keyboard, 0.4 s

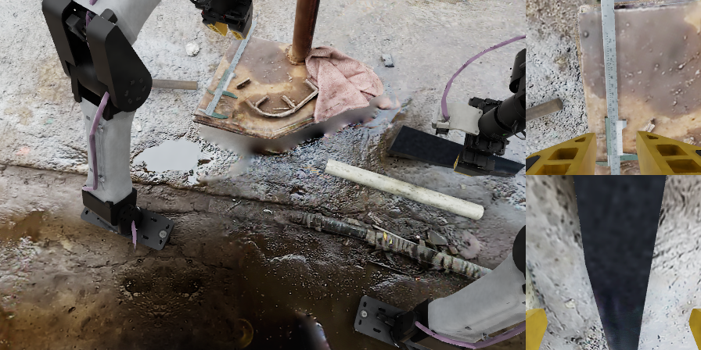R 420 613 248, 2 100 4, 31 -4 95, 94. L -67 528 460, 5 100 4, 94 -4 -34, 26. Camera 708, 0 96 28, 100 1 0

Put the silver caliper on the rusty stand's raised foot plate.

esc
